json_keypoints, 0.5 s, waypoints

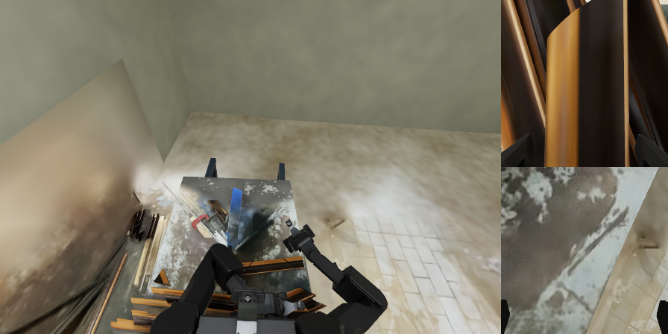R 449 -233 79, 59 0 -81, 48 -80 35, 99. L 123 -157 64, 4 -48 -87, -100 -8 0, 70. Camera -65 0 1085, 70 1 -71, 4 -100 2
{"right": {"points": [378.7, -232.7, 176.1, 420.6, -184.6, 58.2, 477.9, -280.6, 99.9]}, "left": {"points": [117.9, -98.9, 168.9, 77.5, -160.5, 63.9, 167.6, -153.6, 64.1]}}

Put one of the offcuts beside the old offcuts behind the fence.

{"right": {"points": [378.0, -230.9, 174.9, 419.9, -182.9, 57.0, 477.3, -278.8, 98.7]}, "left": {"points": [146.7, -13.3, 243.5, 102.5, -72.0, 138.2, 193.8, -71.6, 139.3]}}
